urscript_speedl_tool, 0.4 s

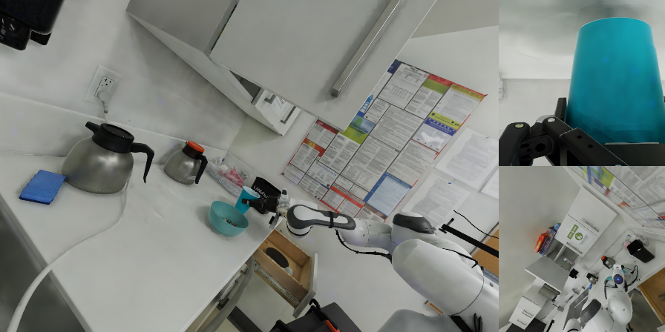R 160 296 946, -85 44 28, -31 1 -95, 81. Camera 381, 9 15 98, 85 -53 0

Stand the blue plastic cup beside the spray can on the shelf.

speedl(in_tool([0.002, 0.001, 0.001, 0.00, 0.00, 0.01]), a=5)
rq_move(23)
